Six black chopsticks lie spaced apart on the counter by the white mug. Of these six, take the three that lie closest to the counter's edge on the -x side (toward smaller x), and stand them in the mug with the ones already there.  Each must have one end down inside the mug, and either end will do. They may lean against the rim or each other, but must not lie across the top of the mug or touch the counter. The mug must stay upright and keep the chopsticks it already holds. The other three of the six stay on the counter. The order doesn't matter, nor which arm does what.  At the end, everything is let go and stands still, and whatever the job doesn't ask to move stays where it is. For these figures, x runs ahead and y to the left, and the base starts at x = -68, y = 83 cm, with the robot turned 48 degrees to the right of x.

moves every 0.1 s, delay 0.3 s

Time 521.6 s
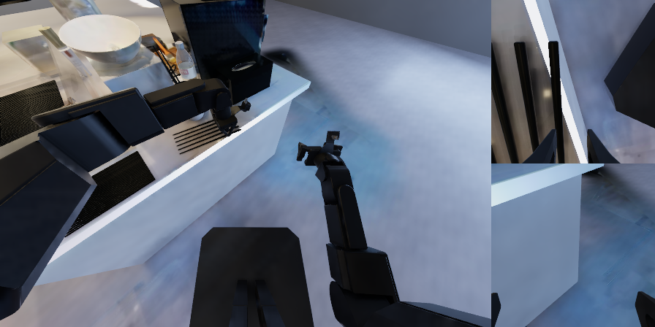C560 R564607338501535594600501498100e572606217 L479605350504600500546498411022e414543304

L495500504
L495500504
L497499503
L499499502
L499499502
hold
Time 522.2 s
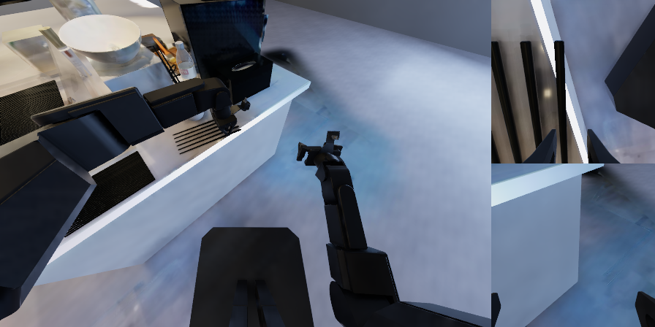C560 R564607338501535594600501498100e572606217 L479605350504600501546499411022e414543304

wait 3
L499504501
L498508501
L497510500e502491504
L498512498e503487505
L495509499500500503500
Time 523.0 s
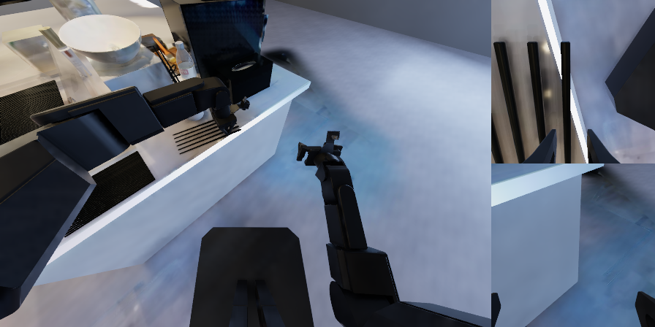C560 R564607338501535594600501498100e572606217 L478605351505600501547499412022e414542304

L494508501
L496510499
L496509498e502494502
L497507497e501494502
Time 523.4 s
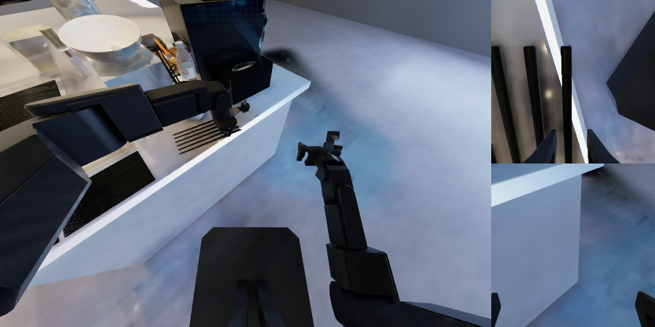C560 R564607338501535594600501498100e572606217 L478608352505600502547499412022e415539305

L496503498
L498503498
L498504497
L498504497
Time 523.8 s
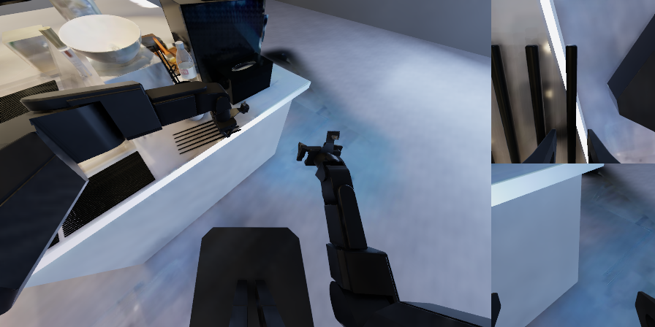C560 R564607338501535594600501498100e572606217 L478609352504600502547500412023e415538306

L498504497
L498504497
L498504497
L498503498
L498502498
L498502498
L499502498
L500502498
L501502498
L501502498
L501502498
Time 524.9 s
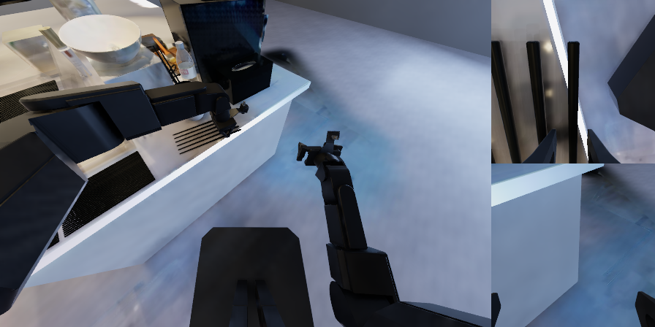C560 R564607338501535594600501498100e572606217 L477610352504600502548500412023e415538306

L501502498
L501502498
L501502498
L501502498499500500477
L500502499499500500477
L501502498500501500490
L501502498
L501502498
L500502498
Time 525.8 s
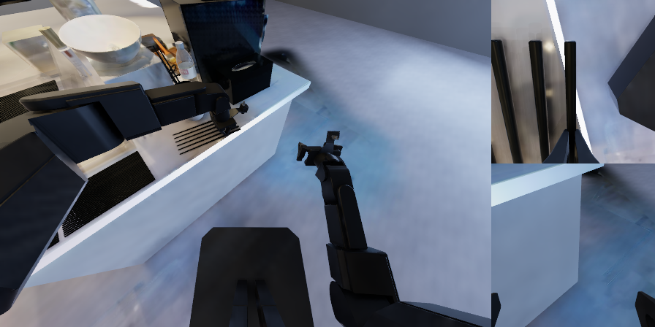C560 R564607338501535594600501498100e572606217 L477610352504600502548500412004e415538306

L500481499504498496497
L500459500509496492497
L498441504513496488497
L501433510515496487497
L500433514516496486497
L498437514516496486497
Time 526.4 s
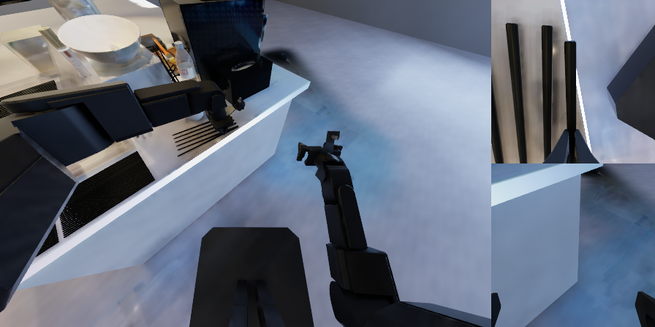C561 R567609335500535594600501499100e576608215 L477606348508599508554502416004e412538299

L493440513516495487497e475482484
L492439514516495488497
L493437514516495488497
L494438514516495487497
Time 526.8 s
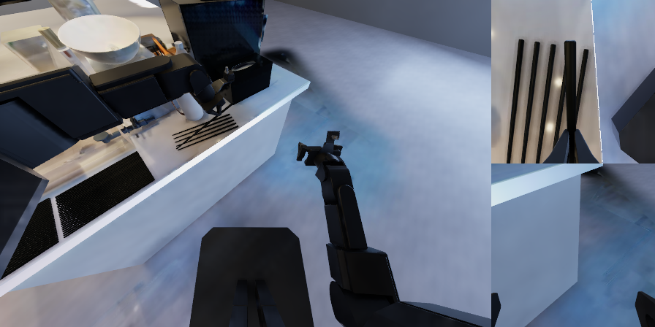C561 R567609335500535594600501499100e576608215 L475586353523593527562508422004e402533293

L493440513516495487497
L492439513516495488497e486499486
L492438513516495488497e489501488
L493440513517495487497
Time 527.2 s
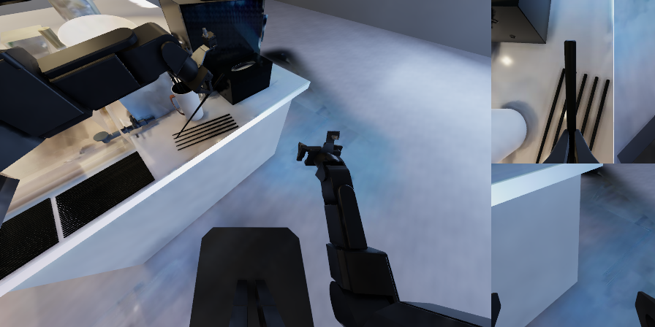C561 R567609335500535594600501499100e576608215 L471567359533582547571511430004e394529287

L490446510515494488497
L489445510515494488497
L489446512515495488497
L487449514515495488497
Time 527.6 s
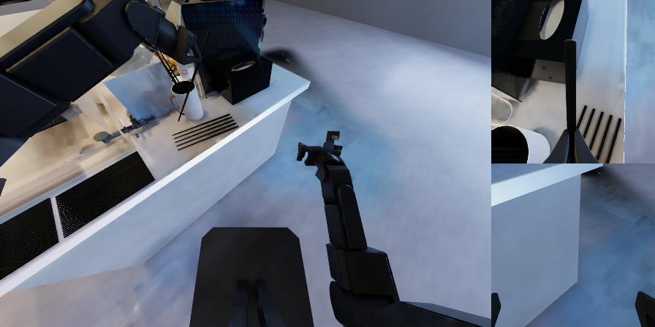C561 R567609335500535594600501499100e576608215 L467546365541564565579511440004e390528283

L481460520515494489497e498509496
L475470524514493489497e499513497
L479486520508494491497
L478493522507495493497
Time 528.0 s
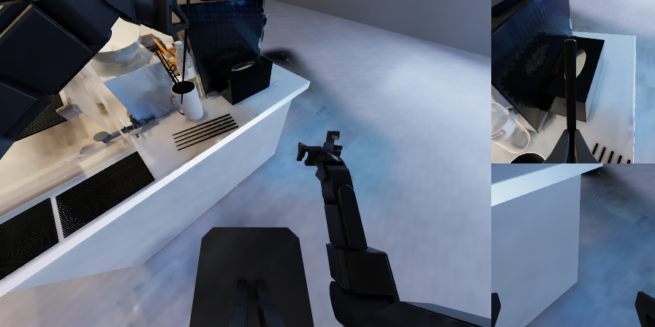C561 R567609335500535594600501499100e576608215 L462528370544543579585510448004e388528280

L478489524510495492497
L473493525507494492497
L484497516504496495497
L489495513504497496497
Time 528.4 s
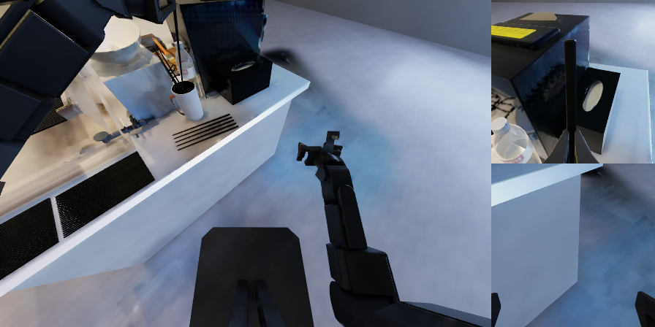C561 R567609335500535594600501499100e576608215 L455523378543526587589507454004e387532279

L493492513505498495497
L490493514505498495497
L490495512504498496497
L491495510503498497497
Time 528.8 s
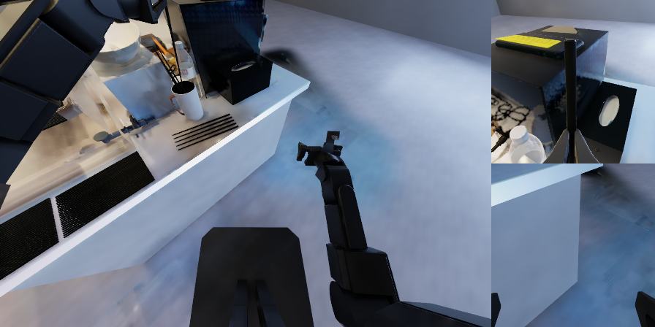C561 R567609335500535594600501499100e576608215 L448523384539518590591504459004e387534278

L494494509503498497497
L495493508503499497497e505508504
L495494508503499497497
L494494509503498496497
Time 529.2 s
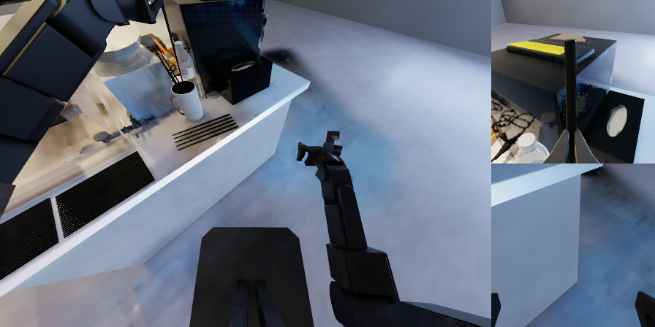C561 R567609335500535594600501499100e576608215 L445523387538512592592502462004e388536279

L495494507503499498497
L498494504
L499494503
L500494502
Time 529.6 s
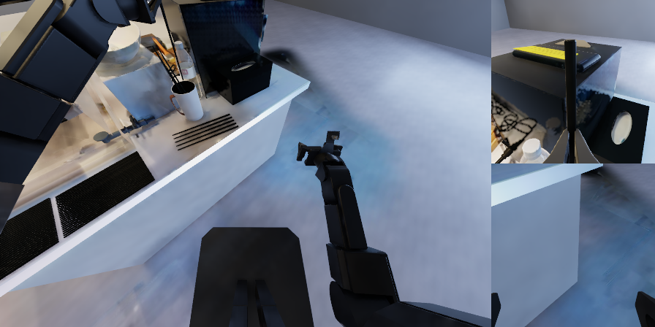C561 R567609335500535594600501499100e576608215 L443522389537509592593500463004e389538279

L500494502
L500493502
L500493502
L500493502
L500493502
L500493502
L500495501
L500496501
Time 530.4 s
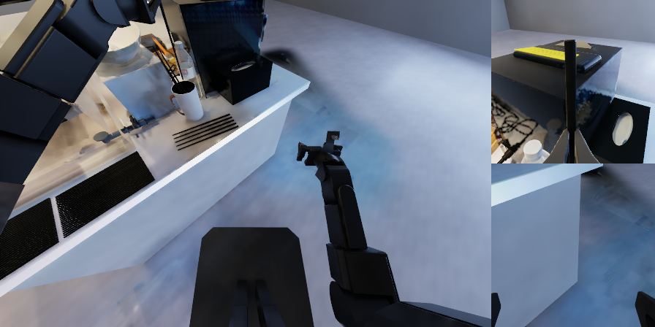C561 R567609335500535594600501499100e576608215 L443522390537508593593501463004e389538279

L500497501
L500497501
L500497500
L500497500
L500497500
L500497500
L500497500
L500498500
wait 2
L500514499
L500529499
L500538498
L499544497497500500497
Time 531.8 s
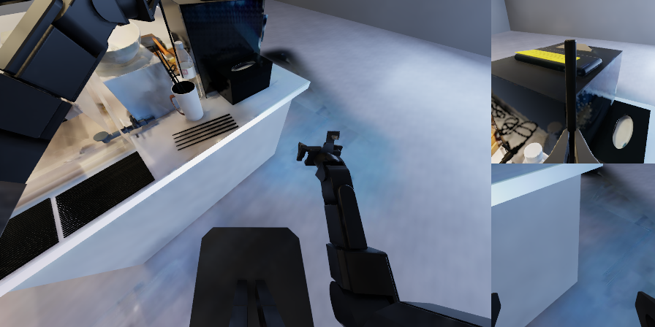C561 R567609335500535594600501499100e576608215 L443521390537506593593500463004e389538280

L499540497
L499539498
L498543498496499501497
L498540498
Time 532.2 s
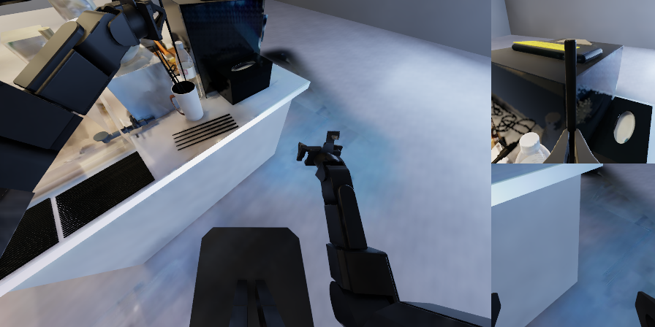C561 R567609335500535594600501499100e576608215 L443531390537504593593500463004e389543278

L500540497e503518494
L500530498e503515496
L500522499
L499515499
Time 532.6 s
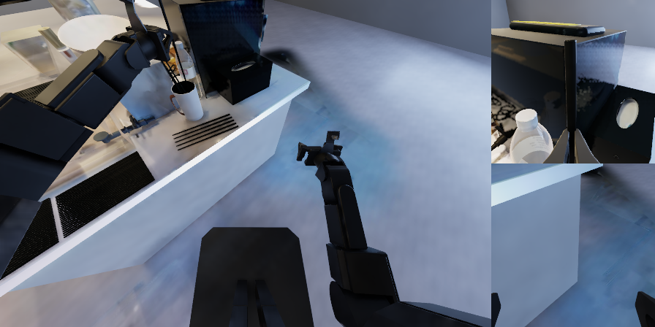C561 R567609335500535594600501499100e576608215 L442543389536505593593500464004e389547276

L498516499
L499520499
L500518499
L500515499
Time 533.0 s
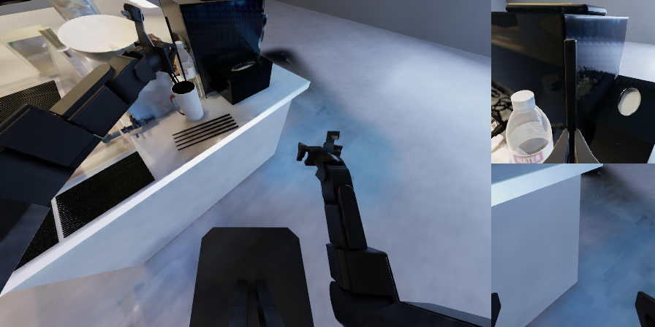C561 R567609335500535594600501499100e576608215 L442550389536506593593500464004e390551275

L501515499
L501517499
L501517498
L502514498
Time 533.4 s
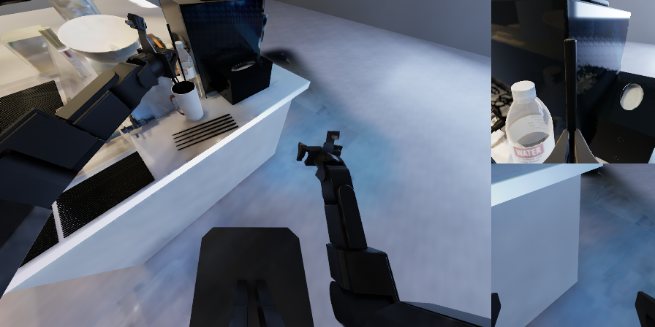C561 R567609335500535594600501499100e576608215 L442553389536506593593499464004e390552274

L502512498
L502509499
L502508499
L502509499
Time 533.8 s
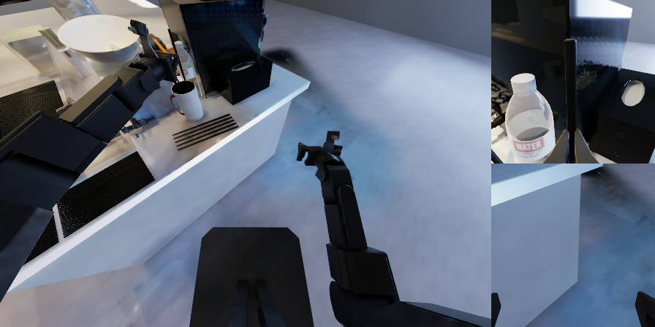C561 R567609335500535594600501499100e576608215 L441556389536506593593499464004e391553274

L502508499
L502508499
L502508498
L503508498
L502507499
L502507499
L502507499
L502507499
L502507498
L502505499
L501503499
hold
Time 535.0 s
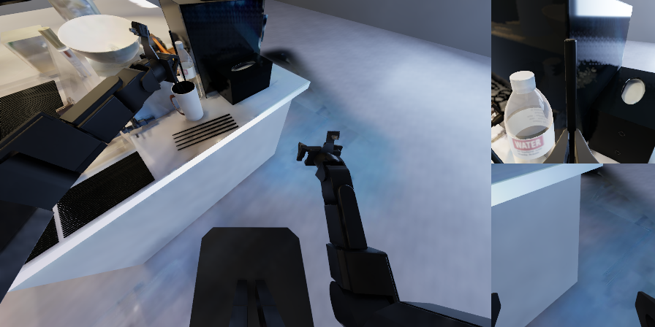C561 R567609335500535594600501499100e576608215 L442557389536506593593499464004e391553274

hold
L501501499500501500520
L501501499500501500520
L500501500500500500516
L499502500
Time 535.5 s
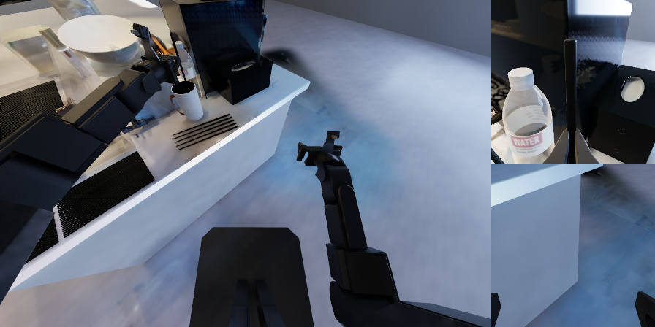C561 R567609335500535594600501499100e576608215 L442558388536507593593499464005e391554274

L499502500
L499502500
L499502500
L498503485495502505500
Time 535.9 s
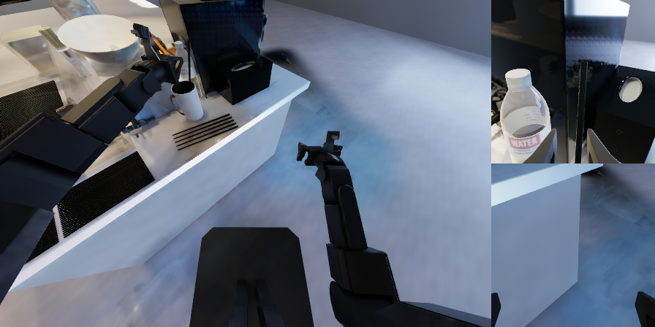C561 R567609335500535594600501499100e576608215 L442557388537506593593499463022e391554274

L498503470490505509500
L499496468493505508500
L508493472493506509500
L522501473489508511500
